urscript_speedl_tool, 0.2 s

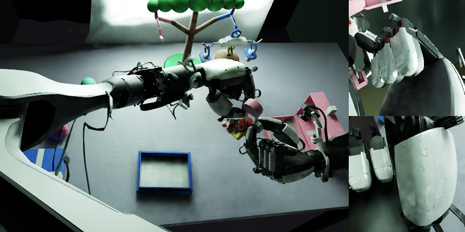R 239 537 347, -70 -21 69, 72 -25 65, 9, tips 16 89 75, 15 53 79, 21 74 13, 40 72 5, 56 71 -7. L 220 535 378, 72 34 -60, 68 -23 69, 0, tips 27 -82 73, 27 -55 75, 20 -73 15, 36 -72 4, 53 -71 -8. Camera 702, 9 83 55, 99 -11 0

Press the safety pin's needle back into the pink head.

speedl(in_tool([0.001, 0.000, 0.000, 0.00, 0.00, 0.00]), a=5) # right
rq_move(255) # right
set_thumb([0.000, 0.000, 0.000]) # right
set_index([0.000, 0.000, 0.000]) # right
set_middle([0.000, 0.000, 0.000]) # right
set_ring([0.000, 0.000, 0.000]) # right
set_little([0.000, 0.000, 0.000]) # right
speedl(in_tool([0.048, 0.004, -0.073, 0.03, -0.07, 0.03]), a=5) # left
rq_move(255) # left
set_thumb([0.000, 0.000, 0.000]) # left
set_index([0.000, 0.000, 0.000]) # left
set_middle([0.000, 0.000, 0.000]) # left
set_ring([0.000, 0.000, 0.000]) # left
set_little([0.000, 0.000, 0.000]) # left
